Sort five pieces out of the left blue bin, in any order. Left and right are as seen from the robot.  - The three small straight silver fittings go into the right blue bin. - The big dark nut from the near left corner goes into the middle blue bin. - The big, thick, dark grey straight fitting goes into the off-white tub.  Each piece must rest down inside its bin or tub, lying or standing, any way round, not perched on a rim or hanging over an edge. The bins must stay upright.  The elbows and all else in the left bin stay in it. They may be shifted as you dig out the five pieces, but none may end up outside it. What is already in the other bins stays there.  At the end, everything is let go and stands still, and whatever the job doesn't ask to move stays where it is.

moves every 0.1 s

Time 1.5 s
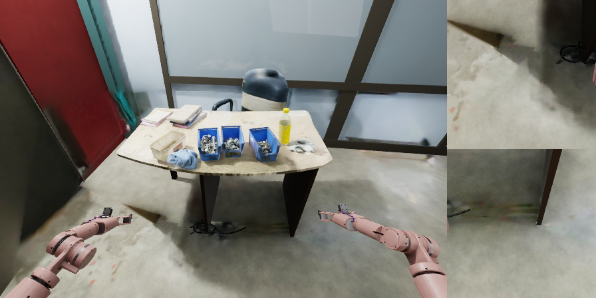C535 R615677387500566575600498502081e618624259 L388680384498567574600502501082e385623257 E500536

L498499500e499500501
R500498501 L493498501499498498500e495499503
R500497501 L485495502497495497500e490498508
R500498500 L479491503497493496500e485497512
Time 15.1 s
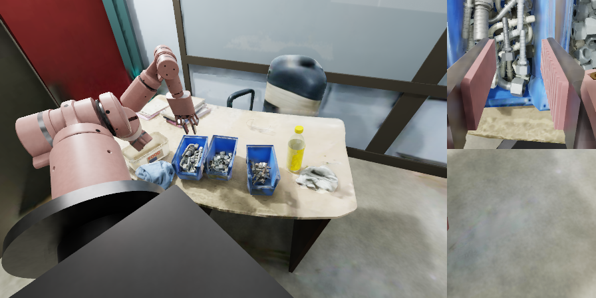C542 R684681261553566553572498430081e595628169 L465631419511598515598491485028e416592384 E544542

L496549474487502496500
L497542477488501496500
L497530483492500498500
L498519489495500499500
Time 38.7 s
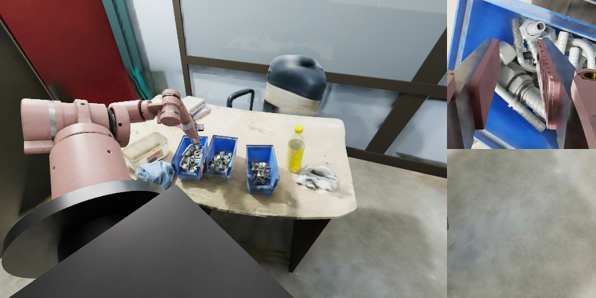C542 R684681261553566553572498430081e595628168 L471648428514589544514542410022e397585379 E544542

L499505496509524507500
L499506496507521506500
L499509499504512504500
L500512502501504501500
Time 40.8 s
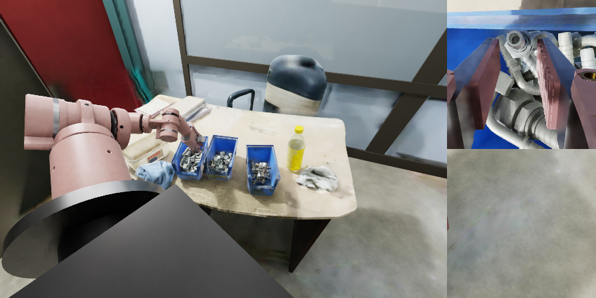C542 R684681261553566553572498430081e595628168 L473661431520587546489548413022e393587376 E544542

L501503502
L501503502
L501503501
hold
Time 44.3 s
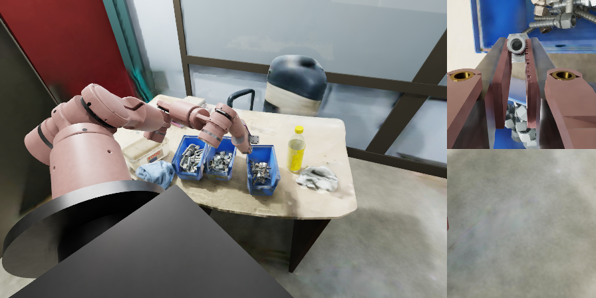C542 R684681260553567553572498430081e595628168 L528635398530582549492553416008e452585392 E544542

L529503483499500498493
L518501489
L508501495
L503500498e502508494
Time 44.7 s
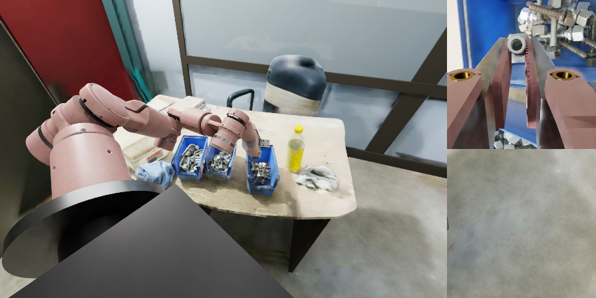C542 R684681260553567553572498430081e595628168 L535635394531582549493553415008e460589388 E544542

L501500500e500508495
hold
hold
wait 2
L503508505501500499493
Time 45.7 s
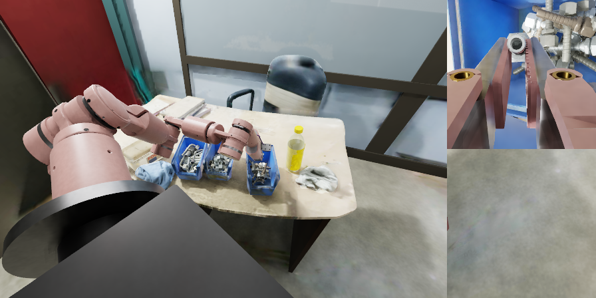C542 R684681260553567553572498430081e595628168 L539645401532581550493554416008e457595385 E544542

L510534520
L509532519
L510530518
L507522514
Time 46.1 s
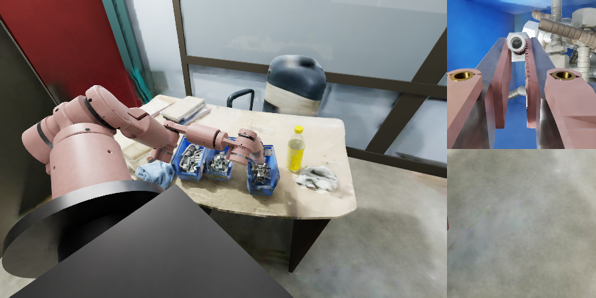C542 R684681260553567553572498430081e595628168 L545660409531581549493554416008e456598383 E544542

L504515510
L502508505
hold
hold
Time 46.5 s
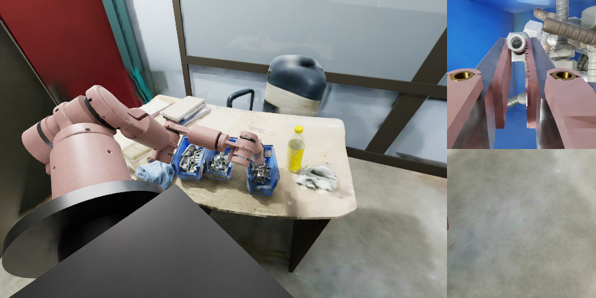C542 R684681260553567553572498430081e595628168 L546663411531581550493554416008e456599382 E544542

hold
L500500500500500499514
L500500500500500499511
L500500500500500500508
hold
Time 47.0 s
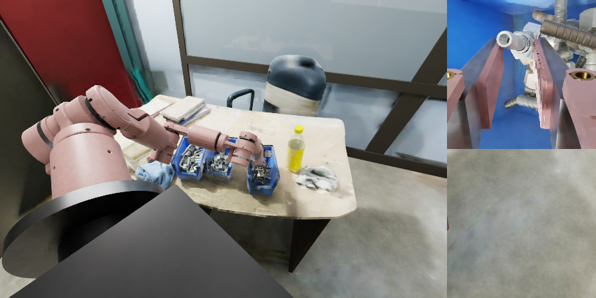C542 R684681260553567553572498430081e595628168 L546663411532581549493554416018e456599382 E544542

hold
hold
L496491494
L493481489
L490469481
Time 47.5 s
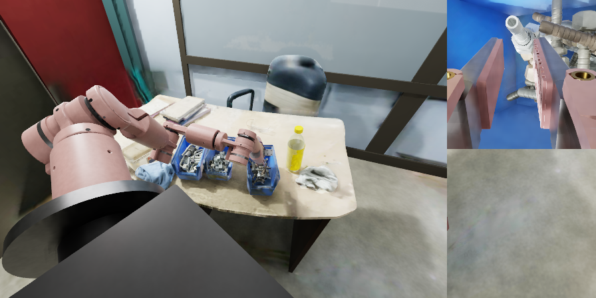C542 R684681260553567553572498430081e595628168 L544657407532581549494554416018e455599383 E544542

L486460476
L477459478499497499500
L468461483497494499500e497502499
L462476495493484498500e497506496
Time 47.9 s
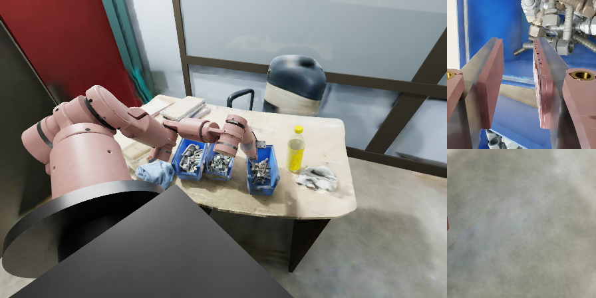C542 R684681260553567553572498430081e595628168 L531641400528582550502551414018e454598383 E544542

L460490505488473496500
L456497513487471496500
L454501517488471496500
L452502519488470497500
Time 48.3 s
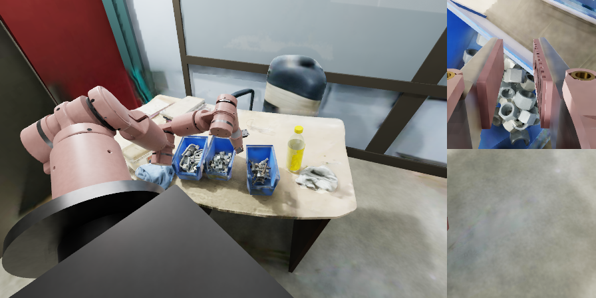C542 R684681260553567553572498430081e595628168 L512640406513590542543533416018e450601382 E544542

L453502518487471496500
L451502518487470496500
L452501519488470496500
L452501519488470496500
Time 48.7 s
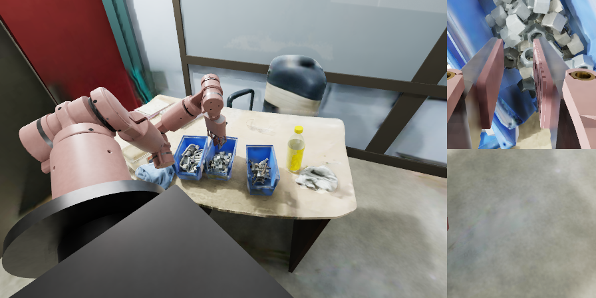C542 R684681260553567553572498430081e595628168 L491641413503597526578514439018e442602381 E544542

L451502519487470497500e477493505
L451502519487470497500e476490507
L452501519488470496500
L460505516490474497500
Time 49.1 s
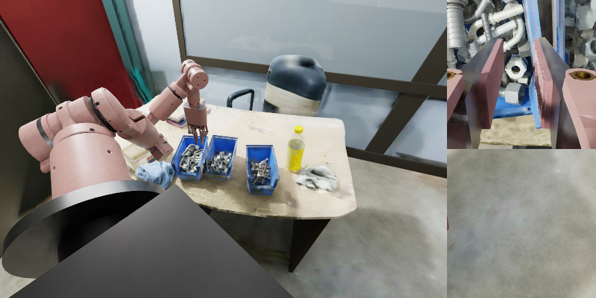C542 R684681260553567553572498430081e595628168 L471643421500600507597502477018e434599382 E544542

L468510512491478498500
L481515507495488498500
L493518503e488504495
L497511500e492501498
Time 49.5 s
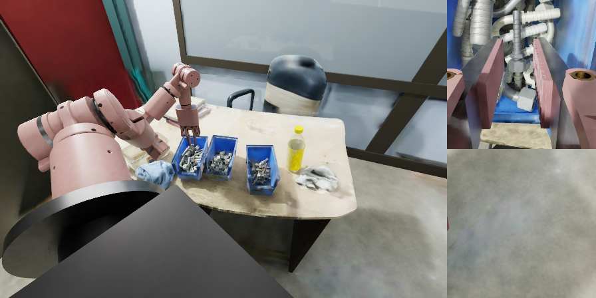C542 R684681260553567553572498430081e595628168 L464649424502600501600499491018e429600382 E544542

L498502500
hold
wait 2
L500510500
L500521499500500501500
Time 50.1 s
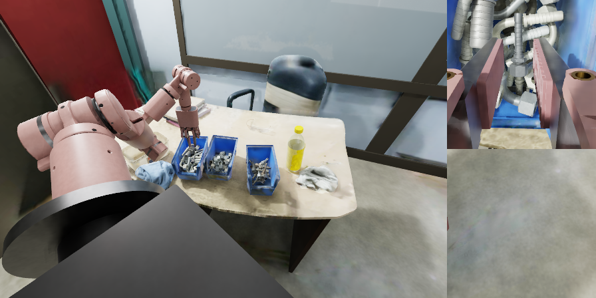C542 R684681260553567553572498430081e595628168 L464651424501600501600499492018e428600381 E544542

L499528498
L499534498
L498527498
L499520498
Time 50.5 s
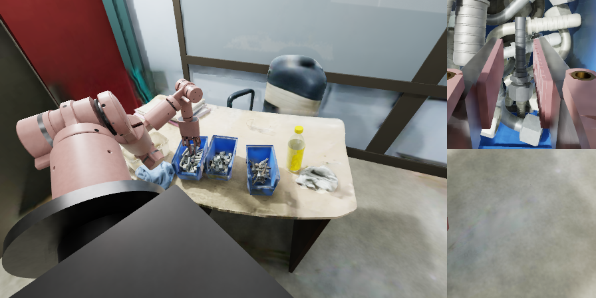C542 R684681260553567553572498430081e595628168 L463663424500600501600500492018e427604377 E544542

L500510499
L499502499
L500500500
hold
L500503501500501501500
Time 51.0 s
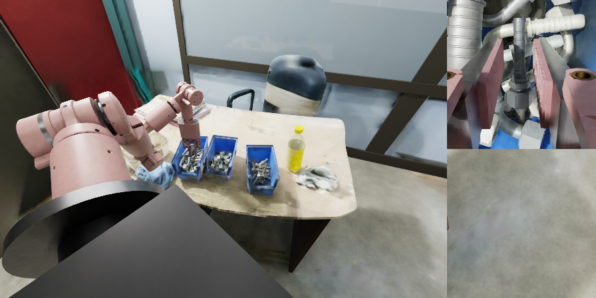C542 R684681260553567553572498430081e595628168 L463665424500600501600500491018e427605376 E544542

L500506502
L501506501
L501506500
L500505499
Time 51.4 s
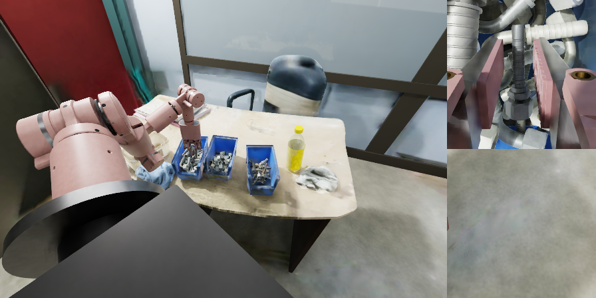C542 R684681260553567553572498430081e595628168 L464668425500600501600501491018e427605376 E544542

L500504500
L500504500
L500503500
L500503500
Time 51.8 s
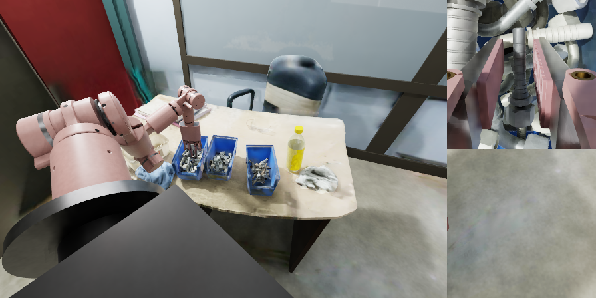C542 R684681260553567553572498430081e595628168 L463669425499600501600501491018e427606376 E544542

L500502499
hold
hold
hold
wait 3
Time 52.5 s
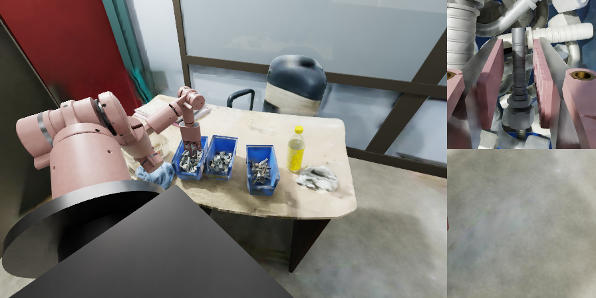C542 R684681260553567553572498430081e595628168 L463669425499600501600501491018e427606375 E544542

L500500500500500500482
L500500500500500500482
L500500501500500500492
L500500500500500500494
